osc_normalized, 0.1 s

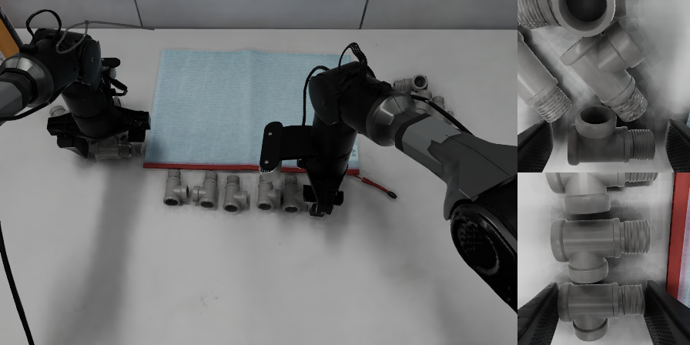R 358 -87 22, -13 4 -99, 99 -8 -13, 56. L 434 237 16, -1 1 -100, 9 -100 -1, 78. Camera 38 -5 703, 46 1 -89, 2 -100 0

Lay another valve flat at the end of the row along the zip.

[0.000, 0.000, 0.000, 0.000, 0.000, 0.000, -0.40, 0.000, 0.000, 0.000, 0.000, 0.000, 0.000, -0.59]
